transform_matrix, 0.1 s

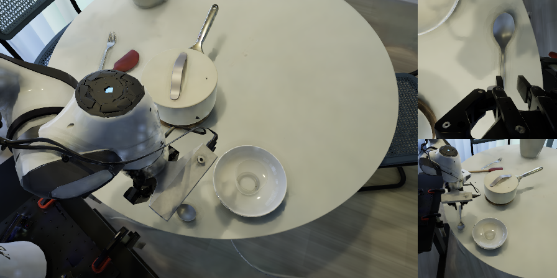R 337 -121 93, -1 0 -100, -100 -5 1, 23. Camera 273 -321 671, 35 30 -89, 65 -76 0
matrix: 0.054 -0.999 -0.006 0.337 -0.999 -0.054 0.001 -0.121 -0.001 0.006 -1.000 0.093; gripper: 0.023

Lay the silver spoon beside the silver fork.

matrix: 0.077 -0.997 -0.005 0.335 -0.997 -0.077 0.001 -0.129 -0.001 0.005 -1.000 0.083; gripper: 0.022
